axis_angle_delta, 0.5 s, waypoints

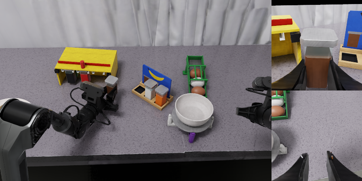R 232 -351 185, 73 -14 -67, -18 -98 0, 24. L 451 94 56, 89 -45 -9, -45 -89 -2, 32. Camera -251 0 726, 72 0 -69, 0 -100 0

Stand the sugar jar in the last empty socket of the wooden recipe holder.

right gripper: 2.4
left position: 0.2 -6.5 0.9; rotation: -0.01 0.10 -0.99 13.7; gripper: 0.0
